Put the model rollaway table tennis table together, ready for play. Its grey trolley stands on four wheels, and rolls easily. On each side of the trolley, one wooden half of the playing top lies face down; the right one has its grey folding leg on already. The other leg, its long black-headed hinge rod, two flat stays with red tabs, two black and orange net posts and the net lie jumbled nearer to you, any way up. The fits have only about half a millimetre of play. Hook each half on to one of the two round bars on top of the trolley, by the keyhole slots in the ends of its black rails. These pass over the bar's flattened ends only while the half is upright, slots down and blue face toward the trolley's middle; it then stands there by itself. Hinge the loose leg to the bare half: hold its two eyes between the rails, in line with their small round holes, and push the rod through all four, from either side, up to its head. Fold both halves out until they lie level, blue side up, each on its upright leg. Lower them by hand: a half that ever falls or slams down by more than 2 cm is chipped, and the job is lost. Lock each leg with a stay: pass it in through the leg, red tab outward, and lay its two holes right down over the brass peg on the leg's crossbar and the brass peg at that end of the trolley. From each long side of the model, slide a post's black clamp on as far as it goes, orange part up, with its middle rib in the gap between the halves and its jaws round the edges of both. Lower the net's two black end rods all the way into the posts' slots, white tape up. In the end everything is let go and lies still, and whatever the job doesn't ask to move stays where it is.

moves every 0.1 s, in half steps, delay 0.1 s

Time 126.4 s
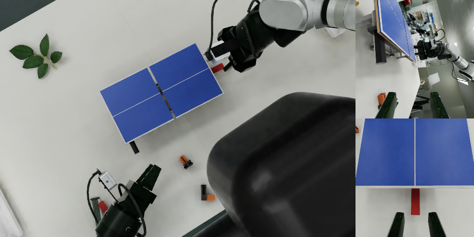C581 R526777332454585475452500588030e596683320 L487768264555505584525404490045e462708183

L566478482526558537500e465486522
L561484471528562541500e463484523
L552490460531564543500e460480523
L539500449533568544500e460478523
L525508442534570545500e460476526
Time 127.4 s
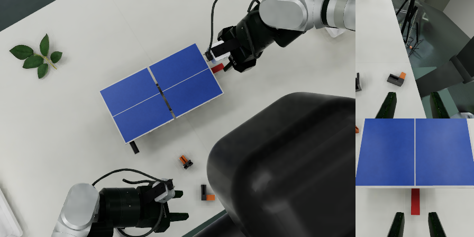C581 R526777332454585475452500588030e596683320 L500771240587549498518463409045e443696194

L424524465536570544500e466462521
L415520476534568543500e468462519
L411514488533566540500e472462517
L407508497530562538500e473464515
L408502507527558535500e475464515
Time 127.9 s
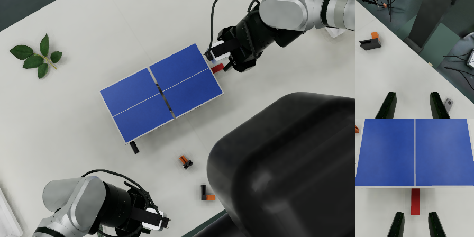C581 R526777332454585475452500588030e596683320 L479777233552582475467491406045e435687199

L412496515523554533500e479466513
L420490521522550532500e482468509
L430486525520544528500e484472509
L440484524516538523500e487474505
L449484521513532521500e489478505
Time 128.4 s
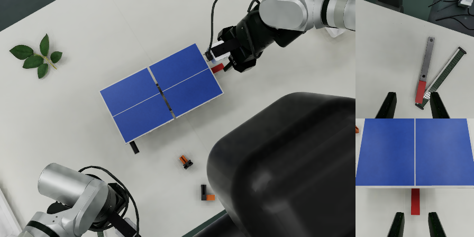C581 R526777332454585475452500588030e596683320 L458775238515596478431494428045e430679201

L460486519510526517500e491482503
L472488512508520510500e493486503
L483492508505510506500e497492501
L493498503e499498502
hold
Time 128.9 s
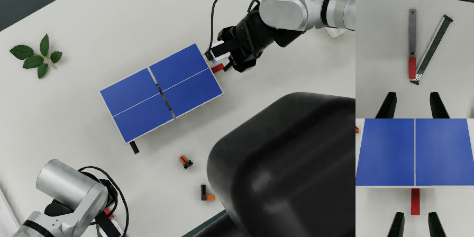C581 R526777332454585475452500588030e596683320 L450772241501599484421491440045e428676202

hold
hold
hold
L501512498499502502489
L501524498499502502489
L504530498497500501492
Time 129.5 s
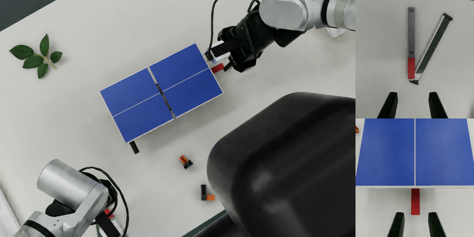C581 R526777332454585475452500588030e596683320 L450774241500599484420490440039e429676202

L502526497
L504526498
L503528495
L503532495
L503532495
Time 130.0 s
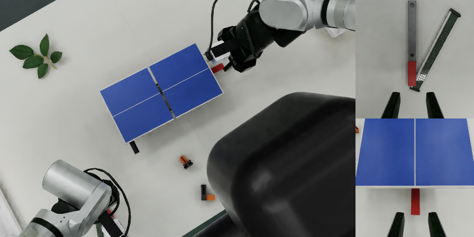C581 R526777332454585475452500588030e596683320 L450780241500599484421490440035e431680204

L505532496497500501500
L505520496
L504520498
L502524497
L503528495
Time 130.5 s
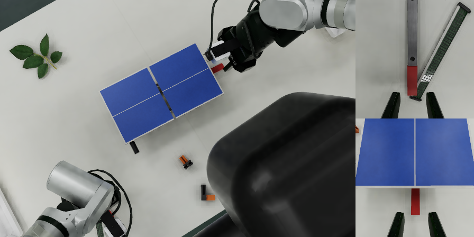C581 R526777332454585475452500588030e596683320 L450786241499598483421489440035e433684205

L503524495
L502516497
L502514497
L504516498
L504512498500502500466
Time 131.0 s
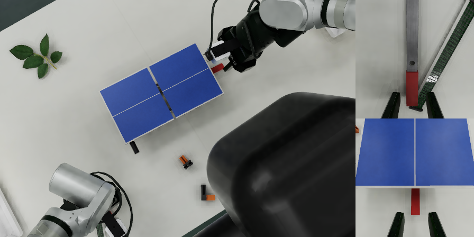C581 R526777332454585475452500588030e596683320 L450791240499598483421489440035e435687206

L504504498500502500466
L504502498500500500479
L504502498498500499485
L501502498498500499485
L503500499500500500486
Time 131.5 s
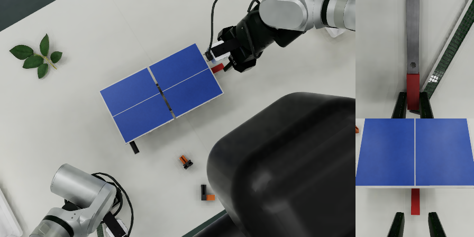C581 R526777332454585475452500588030e596683320 L450792240499598483420489441015e435687206

hold
hold
L501490498
L501478498
L497470501
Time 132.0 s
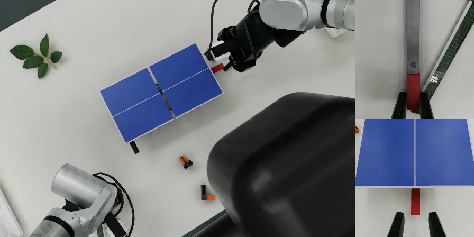C581 R526777332454585475452500588030e596683320 L451791239499598482420489441015e435687205

L497468505
L498476503
L498480503
L498482503
L498488503
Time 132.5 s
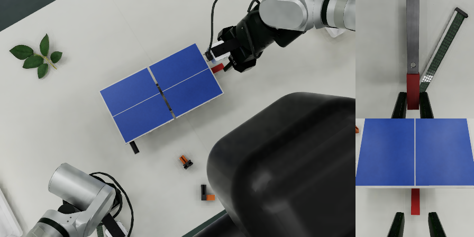C581 R526777332454585475452500588030e596683320 L451785239499598482420488441016e432684204

L498494503
L498496503
L499496502
L499498502
hold
hold
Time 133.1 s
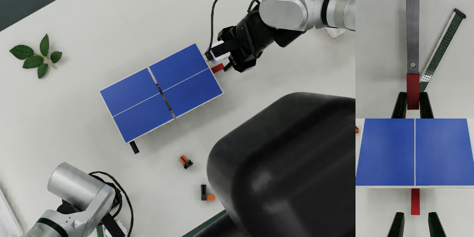C581 R526777332454585475452500588030e596683320 L451784240499598483420489441016e432683204

hold
L492500509502494501490e501500503
L476498535504482505490e505506511
L458496568510464507490e510512521
L446494596514446507490e513516531
L434490607517430507490e518518537
L431486608518420502490e521520541
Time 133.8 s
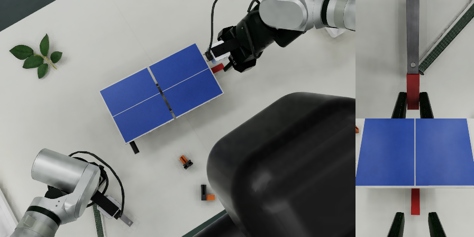C581 R526777332454585475452500588030e596683320 L440783254498599489444490418016e434685208

L434484596517414497490e522520542
L445484581513412492490e525518541
L457490563510414485490e524516539
L474496545508420481490e522514535
L487500530505432482490e520512528
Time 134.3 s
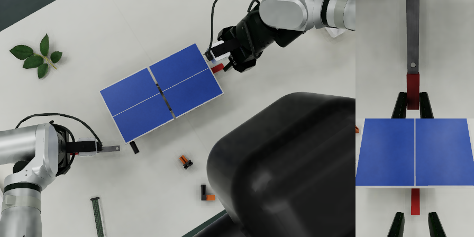C581 R526777332454585475452500588030e596683320 L426780274507600502517501401016e439689218

L498504521504448483490e515508520
L504504512502470489490e510506514
L503502507501490496490e505502506
L503500502
hold
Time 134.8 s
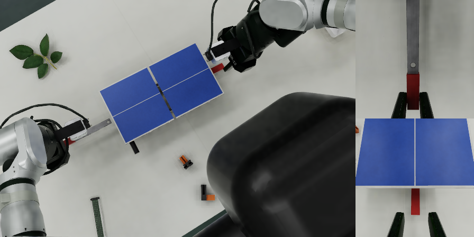C581 R526777332454585475452500588030e596683320 L424780277515599507547500411016e442691222

L503500502
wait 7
L511502505
L521504512
L524504511
L522504510
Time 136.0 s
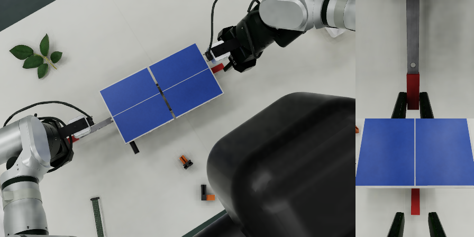C581 R526777332454585475452500588030e596683320 L427780279515599508547500412016e443691222

L524502511
L526504511
L526504511
L526504508
L526502511
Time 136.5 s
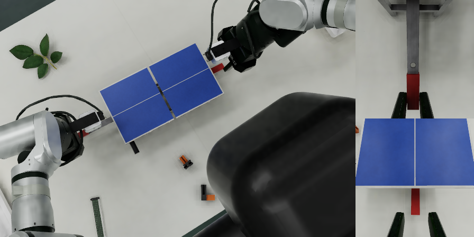C581 R526777332454585475452500588030e596683320 L433781282515599508547500412016e444692223

L526502511
L526502511
L524502511
L522502510
L520502509
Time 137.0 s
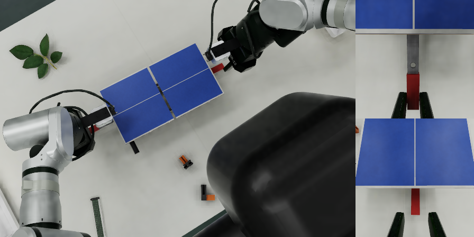C581 R526777332454585475452500588030e596683320 L439781285515599508547500412016e446693224

L515500506
L513500506
L513502506
L515502506
L512502503
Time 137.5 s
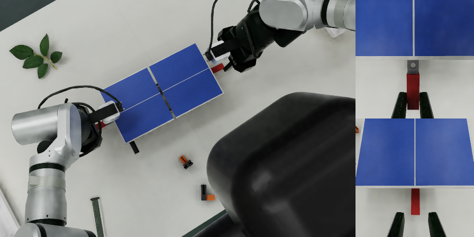C581 R526777332454585475452500588030e596683320 L443781287515599508547500412016e447694226

L511502505
L509502504
L509502504
L508502503
L508500503
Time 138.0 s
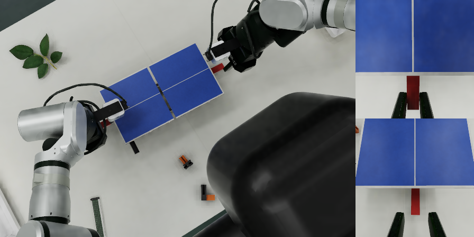C581 R526777332454585475452500588030e596683320 L446781289515599508547499412016e448694227

L506500502
L503502502
L503502502
L504502501
L506502502
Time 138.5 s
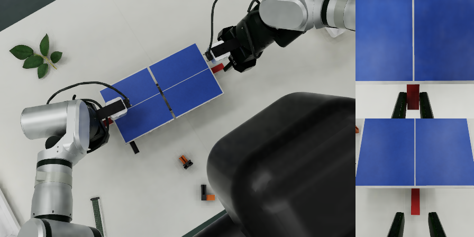C581 R526777332454585475452500588030e596683320 L447781289515599507547499412016e449695227

L506502502
L506502502
L505502503
L505502503
L503504502
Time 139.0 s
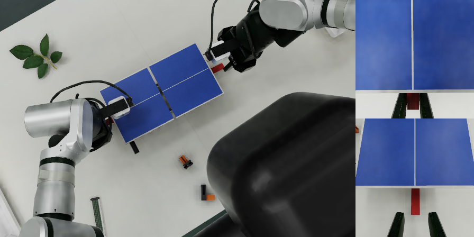C581 R526777332454585475452500588030e596683320 L449782290515599507546499411016e449695228

L504504501
hold
hold
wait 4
L500504500
L498506499501498498490
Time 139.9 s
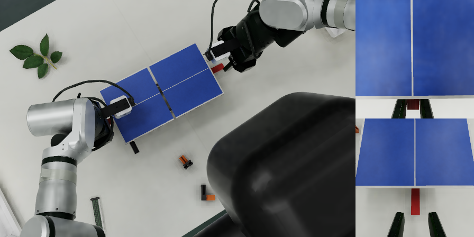C581 R526777332454585475452500588030e596683320 L450782290515599507546500411016e450695228

L498508499
L498508499
L500506500
L500504500
L498506499
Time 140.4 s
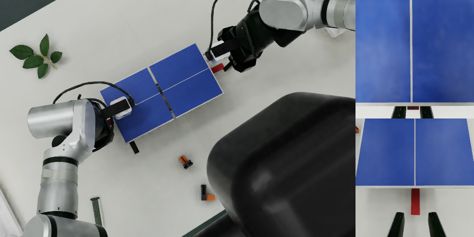C581 R526777332454585475452500588030e596683320 L450784290515598508547500412016e451696229

L498506499
L497506501
L499506502
L499504502
L500504500
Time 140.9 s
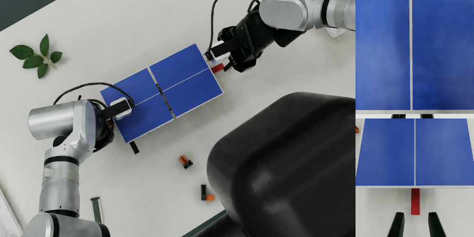C581 R526777332454585475452500588030e596683320 L450786290515598508547500412016e452696229

L500506500
L500506500
L499504502
L499504502
hold
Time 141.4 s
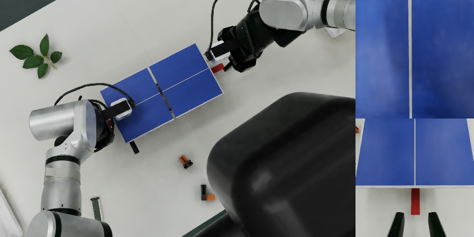C581 R526777332454585475452500588030e596683320 L450787290515598508547500412016e452696230

hold
hold
hold
L500498500500500500515
L500498500500500500515
L500500500500500500513
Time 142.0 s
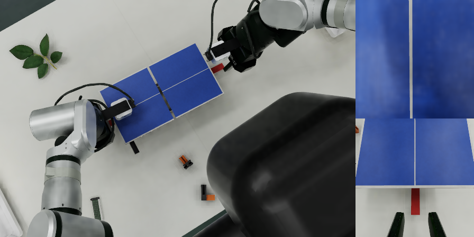C581 R526777332454585475452500588030e596683320 L450787290516598508547500412022e453696230

hold
hold
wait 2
L498488499
L497476498
L494480498
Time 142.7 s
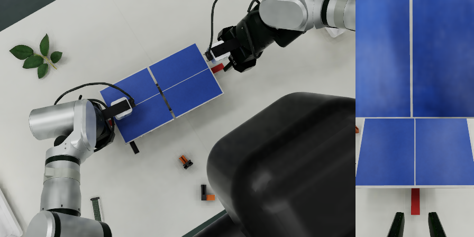C581 R526777332454585475452500588030e596683320 L450785290516598508547500412029e452696230

L496480499
L497474498
L495470497
L497484498
L498488499
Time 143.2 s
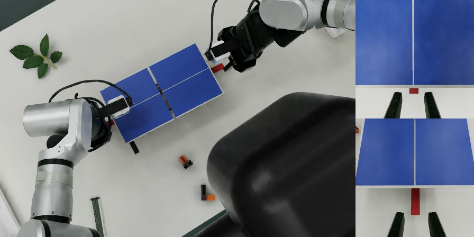C581 R526777332454585475452500588030e596683320 L449779290516598508547500412029e448694227

L499484497
L498488499
L498496499
hold
hold
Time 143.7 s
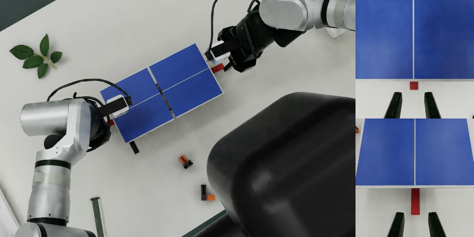C581 R526777332454585475452500588030e596683320 L449777290516598508547500412029e446693225

L496494499502504501500e494496498
L488474504505512503500e480484494
L481450506508524506500e463468487
L479430503512536508500e449450479
L484422484512544508500e439438468
L493422461505548506500e437426462
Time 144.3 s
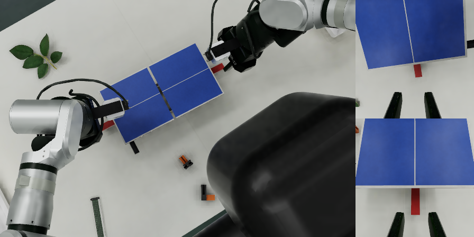C581 R526777332454585475452500588030e596683320 L446766290514598511528507404029e439686222

L502428436499550504500e442420458
L510436417496548502500e450418453
L516446406491540499500e459424450
L519456409491532496500e470432455
L517468422491524496500e480448465
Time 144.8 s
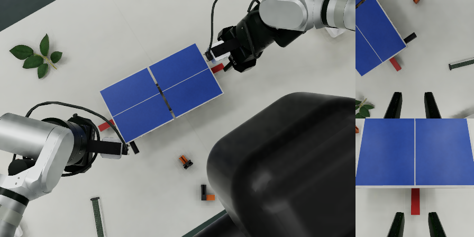C581 R526777332454585475452500588030e596683320 L449749272518598503489505401029e426668211

L511482449494514498500e489468478
L505494479498506499500e497486491
L502500494
hold
hold
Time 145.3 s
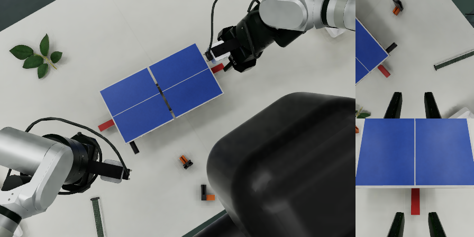C581 R526777332454585475452500588030e596683320 L450746263519598498480502402029e424662207

hold
L506506502498502499500e503506507
L527522506497510498500e509522523
L556546514495520497500e517542543
L582564518493530495500e529560561
L605574516495538494500e542570570
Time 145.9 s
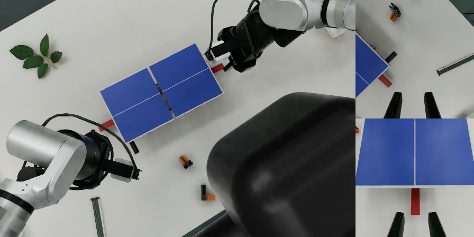C581 R526777332454585475452500588030e596683320 L458752265521598494471501404030e427667213

L621576515495544494500e556574574
L631574510495546497500e568572578
L635564508497546498500e576566574
L629554503499544497500e578556563
L611540501501540498500e571544551
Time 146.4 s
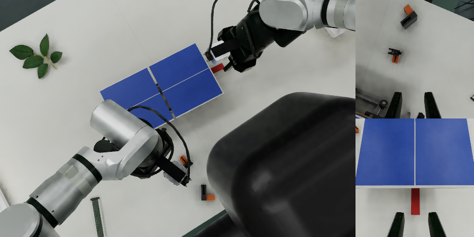C581 R526777332454585475452500588030e596683320 L488770268519597483437499423030e441684230

L586528498501532498500e559532538
L553516497500518500500e539518522
L520508499500506500500e516508509
L504502501
hold
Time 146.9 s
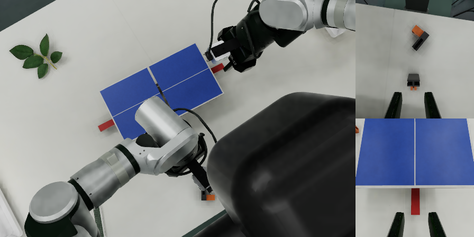C581 R526777332454585475452500588030e596683320 L503775268517597480423500436030e452690237

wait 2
L501512498500500500510
L502524497500502500510
L503526495499502502507
L505526496
L505530496
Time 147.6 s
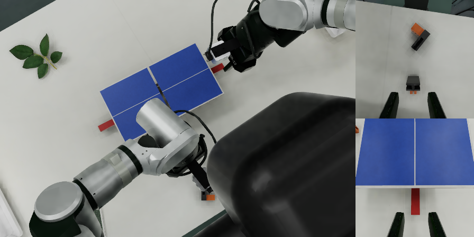C581 R526777332454585475452500588030e596683320 L504779268516597480423500436039e454692237

L503532495e509504504
L503524495e508502506
L502520497
L502522497
L502524497
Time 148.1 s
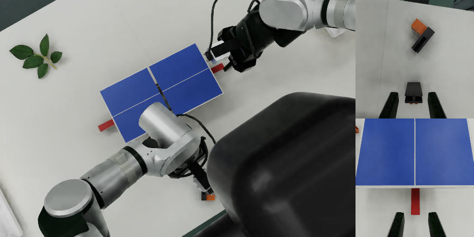C581 R526777332454585475452500588030e596683320 L504785267516597480423500436040e457693238

L501514498
L501508498
L501508498
L502508497500500500460
L501504498500500500460
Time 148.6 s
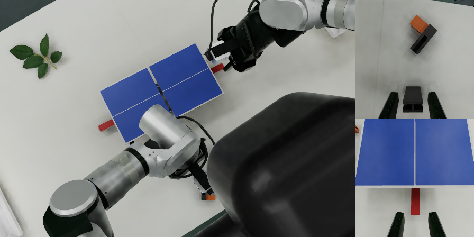C581 R526777332454585475452500588030e596683320 L504788267516597480423500436033e458695238

L501502498500500500474
L500500500500500500477
L500500500500500500477
L500500500500500500477
L500500500
L500500500
L500490500
L500478500
L499470502
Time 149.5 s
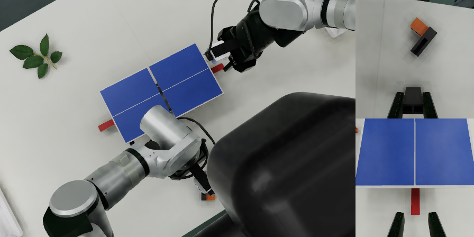C581 R526777332454585475452500588030e596683320 L505787266517596480423500436024e458695238

L498468503
L499476502
L498482503
L499482502
L498488503
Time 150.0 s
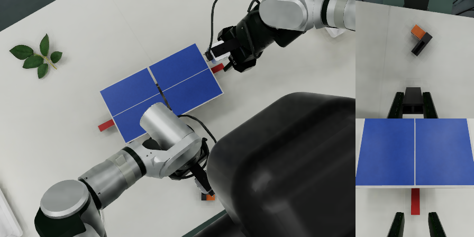C581 R526777332454585475452500588030e596683320 L505782266516597480423500436024e455692238

L499494502
hold
hold
L496498502
L496498502
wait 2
